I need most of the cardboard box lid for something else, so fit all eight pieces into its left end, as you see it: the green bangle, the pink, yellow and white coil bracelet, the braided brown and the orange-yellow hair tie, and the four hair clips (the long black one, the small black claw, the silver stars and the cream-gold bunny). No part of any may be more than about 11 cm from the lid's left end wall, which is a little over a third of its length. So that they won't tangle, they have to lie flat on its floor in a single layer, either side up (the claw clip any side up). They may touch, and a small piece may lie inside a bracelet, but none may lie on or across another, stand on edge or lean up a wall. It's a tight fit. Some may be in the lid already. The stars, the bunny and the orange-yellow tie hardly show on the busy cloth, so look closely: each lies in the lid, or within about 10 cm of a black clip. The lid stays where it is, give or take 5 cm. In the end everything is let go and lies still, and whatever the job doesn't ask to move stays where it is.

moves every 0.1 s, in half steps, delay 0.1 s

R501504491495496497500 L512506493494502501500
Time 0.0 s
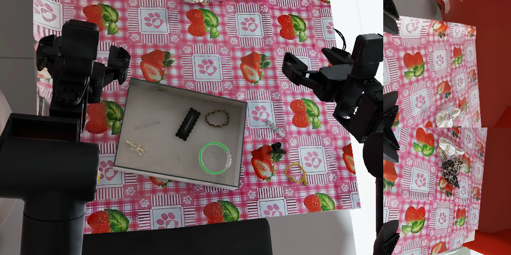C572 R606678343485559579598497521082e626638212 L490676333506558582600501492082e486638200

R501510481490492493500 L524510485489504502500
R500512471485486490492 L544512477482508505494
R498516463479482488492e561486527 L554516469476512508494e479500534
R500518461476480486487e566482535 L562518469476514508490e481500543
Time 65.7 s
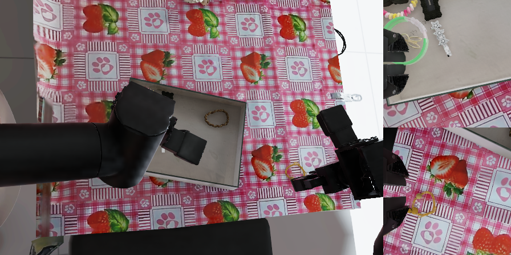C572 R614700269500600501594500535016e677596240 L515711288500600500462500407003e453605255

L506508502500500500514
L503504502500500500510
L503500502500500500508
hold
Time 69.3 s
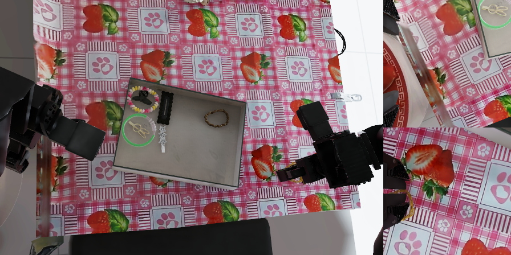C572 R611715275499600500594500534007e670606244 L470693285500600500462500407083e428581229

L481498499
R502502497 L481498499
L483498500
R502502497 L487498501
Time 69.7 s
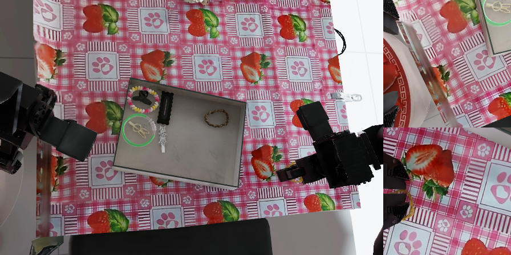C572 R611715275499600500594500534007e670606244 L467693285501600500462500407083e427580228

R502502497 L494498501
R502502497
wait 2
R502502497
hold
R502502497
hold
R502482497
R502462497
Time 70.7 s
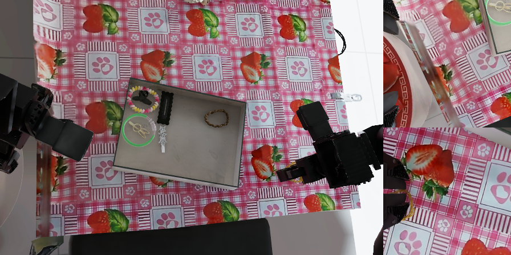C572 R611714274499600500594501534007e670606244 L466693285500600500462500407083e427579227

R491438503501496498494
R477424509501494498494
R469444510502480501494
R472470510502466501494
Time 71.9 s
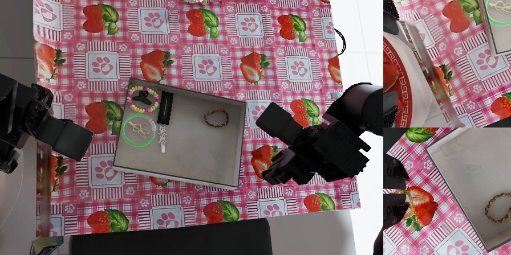C572 R592701275500600500557500582007e656610259 L466693285500600500462500407083e427579227

R458502505500462500494e457492550
R459500506500462500494e457484553
R460498509503460499494
R459498506503460499494
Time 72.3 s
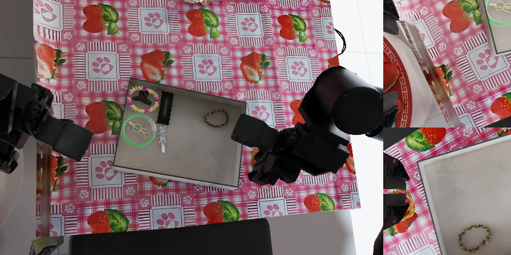C572 R584701276500600499536501593007e648610267 L466693285500600500462500407083e427579227

R456500501500462500494
R457498503500462500494e452466554
R457498503501460498494e450452563
R463498509504458498494
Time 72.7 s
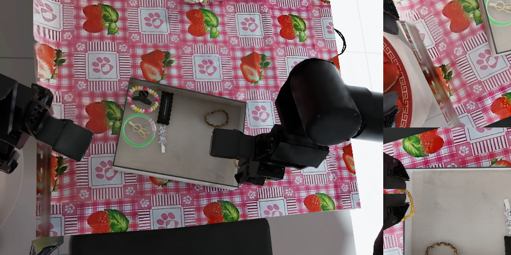C572 R574702276500600499506501600007e637606276 L466693285500600500462500407083e427579227

R461500505501460498494
R461500505500460500494
R459500506500460500494e437438547
R464500507501460498494e435438543
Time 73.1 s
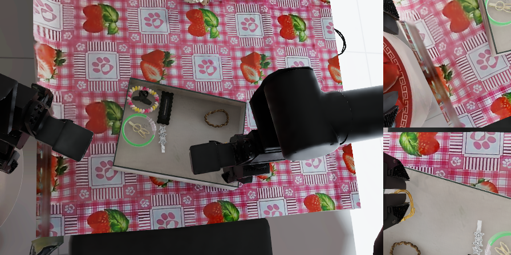C572 R566702276499600498481501598006e627599284 L466693285500600500462500407083e427579227

R466500511504460498494
R466502511504462498494
R464502507501462498494
R464502510501462498494
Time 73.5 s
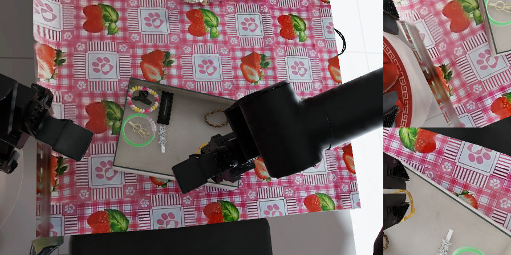C572 R556702276500600499451501587006e613588291 L466693285500600500462500407083e427579227

R463500512503462499494
R463500512503462499494e462482503
R462502510503462499495e467490499
R463504504501464498494
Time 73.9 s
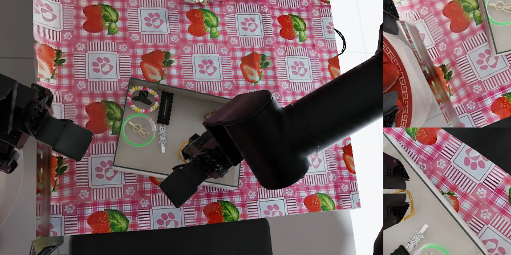C572 R548702277500600500431500573006e604583292 L466693285500600500462500407083e427579227

R461502505501462498495
R462500513501462498495e485506497
R462502510500464500495e502524494
R461504500499464502495
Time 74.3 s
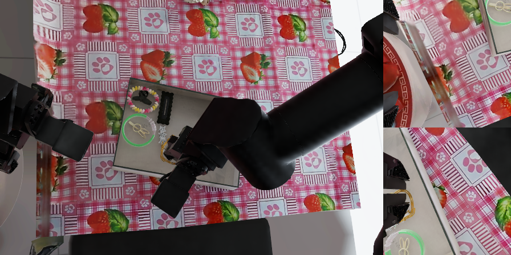C572 R540702278500600500414500551006e599583291 L466693285500600500462500407083e427579227

R457504500500464500495
R459504504500464500495e503540488
R475504498497480501495
R480502501498484499495
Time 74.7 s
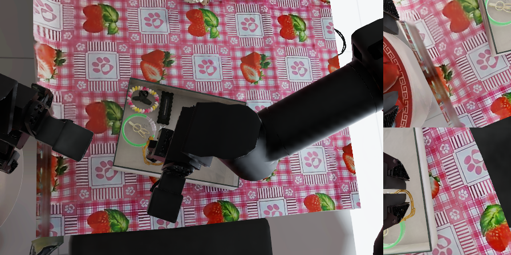C572 R532703278500600500404500527006e599589289 L466693285500600500462500407083e427579227

R473500504500478500495e499524490
R469500503500478500495
R486502500499490502495
R486500503499490502495
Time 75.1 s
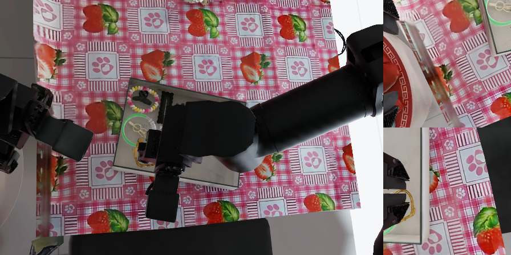C572 R527703278500600500401500513006e599593288 L466693285500600500462500407083e427579227

R486500503500488500495e507524490
R482500505500488500495e503530488
R482502498497490501495
R483502503500488500495
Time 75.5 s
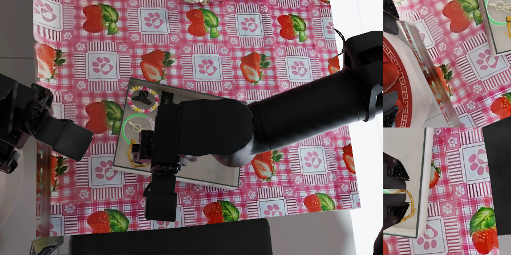C572 R524703278500600499400500504006e599597286 L466693285500600500462500407083e427579227

R485500504502488501495e499520490
R493500500
hold
hold
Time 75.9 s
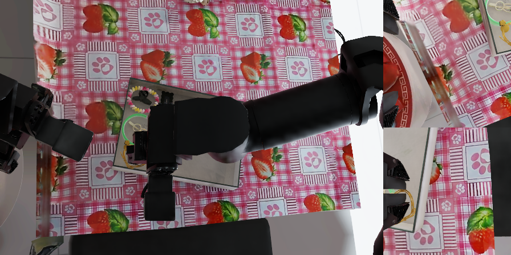C572 R522703278500600500400500499006e598599285 L466693285500600500462500407083e427579227

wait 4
R498508506
R498516511
R492524504
R489526495e502550472
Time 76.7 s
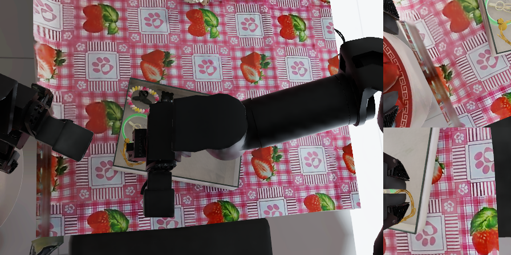C572 R522705280500600500400500499006e598600284 L466693285500600500462500407083e427579227

R488524489
R491516492
R497512498
R497512498
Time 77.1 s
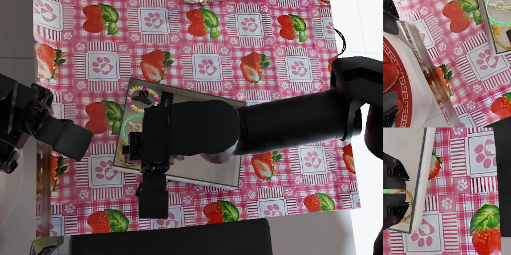C572 R521709279500600500400500499006e598607280 L466693285500600500462500407083e427579227

R498516499e502524482
R498514496
R501512496
R500510500
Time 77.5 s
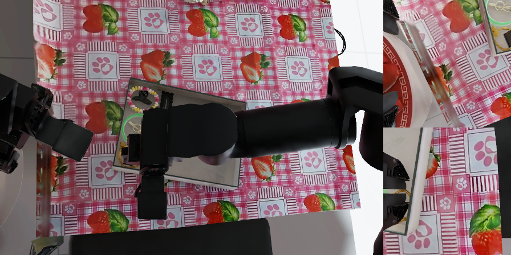C572 R521712279500600500400500499006e599611277 L466693285500600500462500407083e427579227

R497506501500500500514
R497502498500500500506e501510491
R497502498
hold
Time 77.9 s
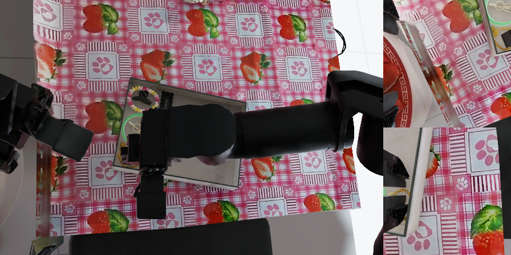C572 R521713279500600500400500499012e598612276 L466693285500600500462500407083e427579227

hold
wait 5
R500488500
R500478500
R503438502
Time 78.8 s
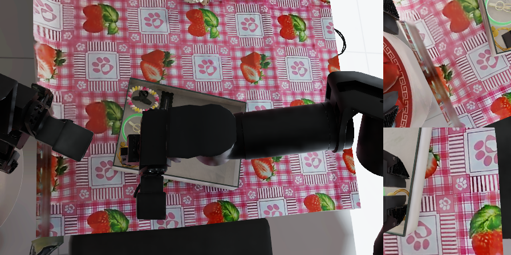C572 R521711279501600500400501499012e600611277 L466693285500600500462500407083e427579227

R507404507
R513424513501516503500e546498507
R520462513501532503500e546520490
R536492507496538502500
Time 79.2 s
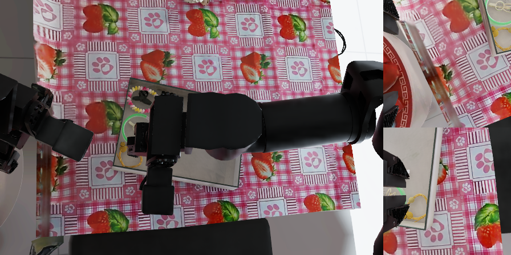C572 R524699282501600501400501507012e606610279 L466693285500600500462500407083e427579227

R538496511499536502500
R544498517502538501500
R542498513499538502500
R543498515499536502500
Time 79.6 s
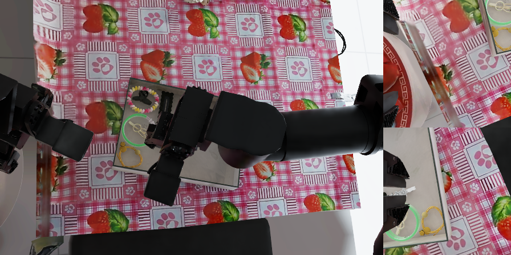C572 R534699285501600500407501538012e615614276 L466693285500600500462500407083e427579227

R543498519499536502500
R542500516499538502500
R541498518500538500500
R542498516500538500500
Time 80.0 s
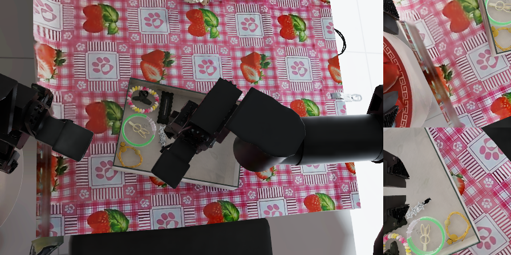C572 R542699289501600500419500558012e621616273 L466693285500600500462500407083e427579227

R544498517500538500500
R544500517499538502500
R541500518501536503500
R543500519502538501504
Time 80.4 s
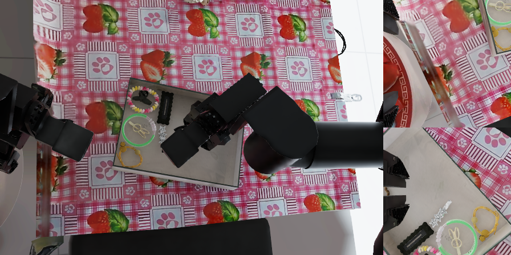C572 R551699293501600500438501578012e626618270 L466693285500600500462500407083e427579227

R543498519500538500500
R543498519499538502500
R543498522501538503500
R538500518502534501500
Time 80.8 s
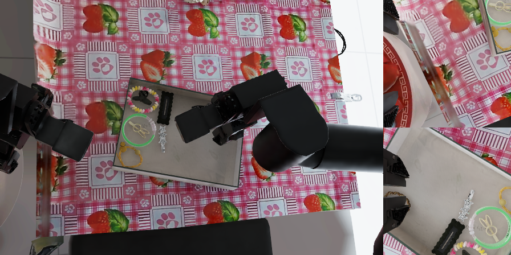C572 R561700298501600500461500592015e630619267 L466693285500600500462500407083e427579227

R532500514500530500500
R525498512500524500500
R516498508500514500500
R513500506500510500500
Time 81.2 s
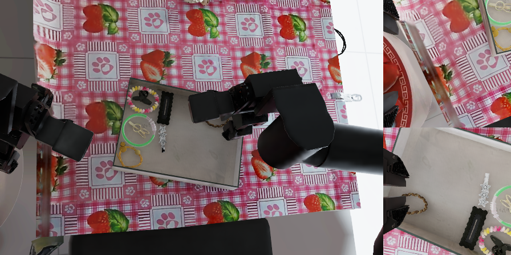C572 R567700300501600500480500598015e632621265 L466693285500600500462500407083e427579227

R513500506500512500500
R516500508500514500500
R514500507500512500500
R514500507502512501500
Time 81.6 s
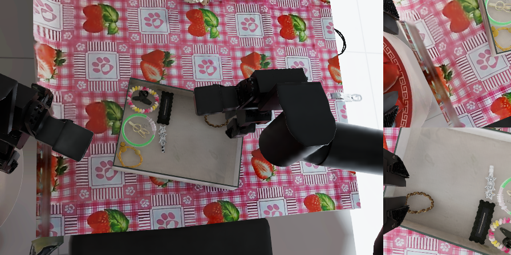C572 R569700301501600500487500599015e633621265 L466693285500600500462500407083e427579227

R514500507501512503500e504510486
R509498504499508502500
hold
hold
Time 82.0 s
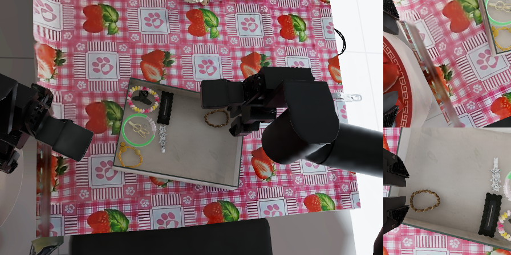C572 R572700302500600500493500600015e633622263 L466693285500600500462500407083e427579227

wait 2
R490508501
R481518499
R481532497
R485536497
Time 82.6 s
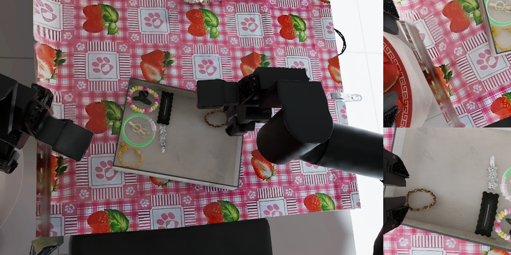C572 R569702303500600500494500600015e631623262 L466693285500600500462500407083e427579227

R489534495
R491526496e483518482
R495522497e489516481
R498520496
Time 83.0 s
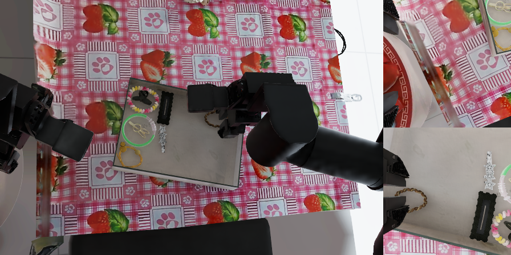C572 R567708302500600500494500600015e627626260 L466693285500600500462500407083e427579227

R501518498
R500516500
R499518497
R498516499
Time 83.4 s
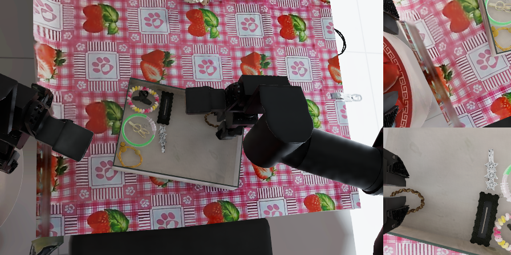C572 R567711302500600500494500600015e626627258 L466693285500600500462500407083e427579227

R499510497
R499504497500500500485
R498502499502500501485
R498502499502500501490
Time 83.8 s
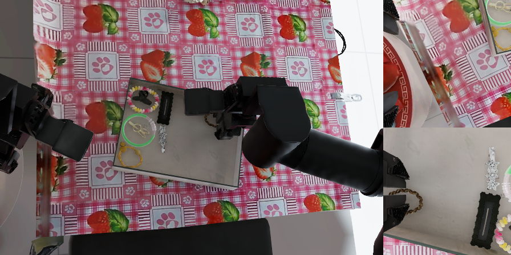C572 R567713302500600500494500600006e626628258 L466693285500600500462500407083e427579227

hold
hold
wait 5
R501482498
R501462498
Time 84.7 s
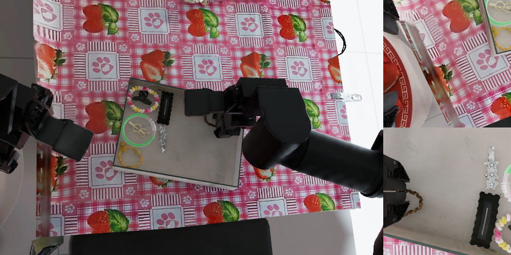C572 R567712302500600500494500600002e626628258 L466693285500600500462500407083e427579227

R488442499500494500499
R477434499502490501499
R475454495503476499499
R478476493503464499499
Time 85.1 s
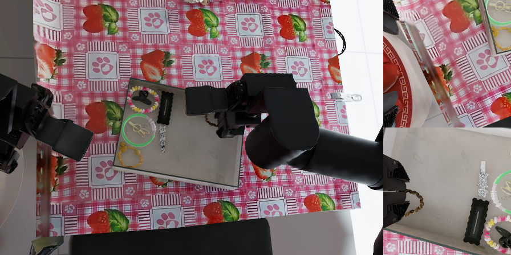C572 R565703300500600499489501599002e628625261 L466693285500600500462500407083e427579227

R478490490500460500499
R475492488500462500499
R470496487500462500499
R470500484500462500499
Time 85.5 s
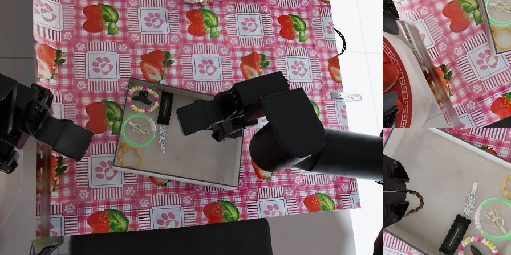C572 R560701297500600500463500593002e629623264 L466693285500600500462500407083e427579227

R470500487502462501499
R468500486502460501499
R468498486501460498499
R470500487501462498499
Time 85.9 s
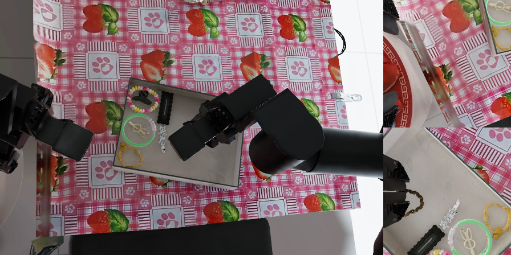C572 R553701294500600500439500579002e629621266 L466693285500600500462500407083e427579227

R470500487500462500499
R472502488502462501499
R471500490503462499499
R470500487501462498499e482482524
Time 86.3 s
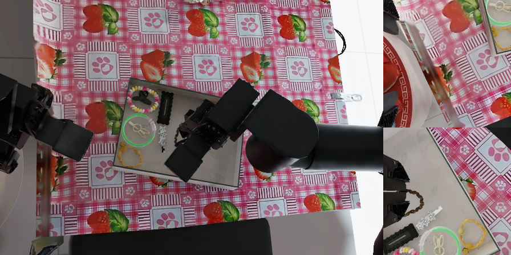C572 R547702290500600500420500560002e627619269 L466693285500600500462500407083e427579227

R470500487500462500499
R471500490503462499499
R473502489503462499499
R469502489500462500499
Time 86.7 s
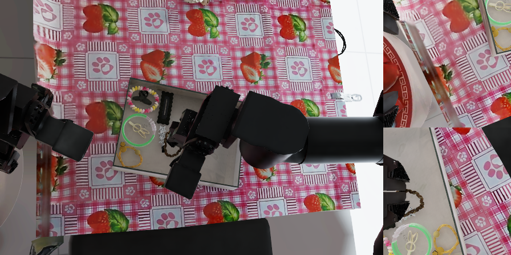C572 R541702286500600500407500536002e623616273 L466693285500600500462500407083e427579227

R474502492501466498499
R477500494503470499499
R483500496501476498499
R492500502501488498499
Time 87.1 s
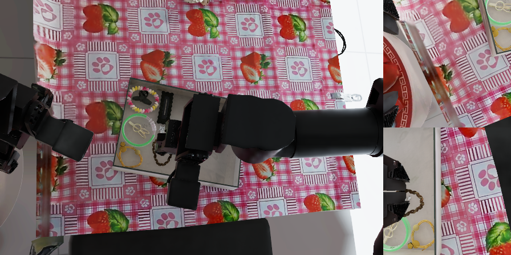C572 R536703283500600499401500513002e619614276 L466693285500600500462500407083e427579227

R491500503502490501499
R491500499502486501499
R487498498501484498499
R487498498501484498499
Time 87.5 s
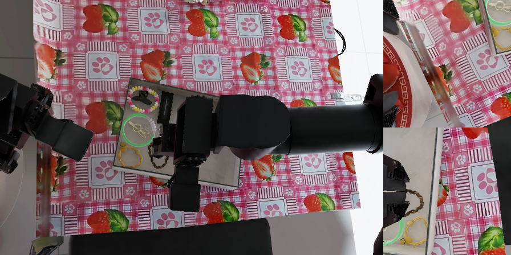C572 R533703281500600499400500503002e616613277 L466693285500600500462500407083e427579227

R488500499500484500499
R496500502500492500499
R498498506e499504497
R501498506
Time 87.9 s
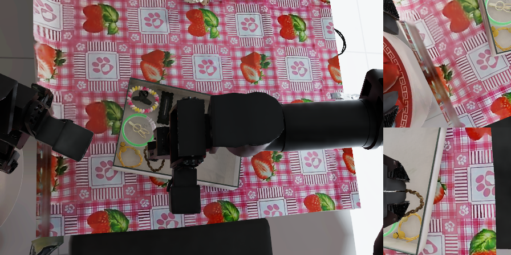C572 R532703281500600499400500496002e614612278 L466693285500600500462500407083e427579227

hold
R502500504
R499500504
R499500504
hold
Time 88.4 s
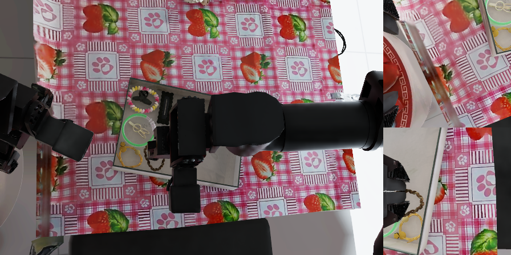C572 R532703281500600499400500496002e614613277 L466693285500600500462500407083e427579227

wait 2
R499506504502502501499
R497514508502504501499
R498524499
R500528493
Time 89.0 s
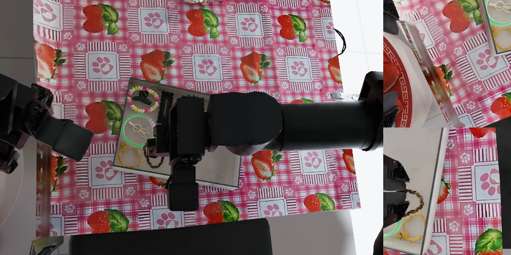C572 R532704283499600500400499497002e614613277 L466693285500600500462500407083e427579227

R503528488
R503518492
R502514494
R499516497
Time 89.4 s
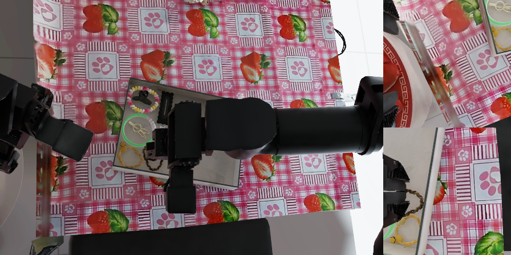C572 R532708282500600500400500498002e613614276 L466693285500600500462500407083e427579227

R501518496
R501516496
R501514496e496514488
R501514496e497514486
